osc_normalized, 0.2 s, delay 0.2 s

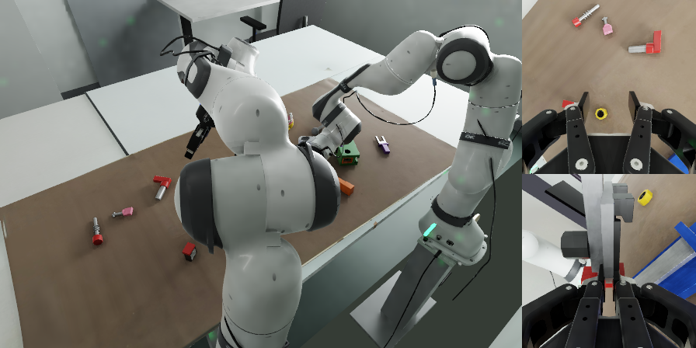R 369 5 86, -20 96 -17, 59 -1 -81, 10. L 521 260 253, 16 49 -86, 70 -67 -25, 52. Camera -175 522 868, 57 -42 -70, -59 -81 0

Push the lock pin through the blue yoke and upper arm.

[0.000, 0.000, 0.000, 0.000, 0.000, 0.000, 1.00, 0.063, 0.105, -0.121, 0.074, -0.089, 0.032, -0.19]
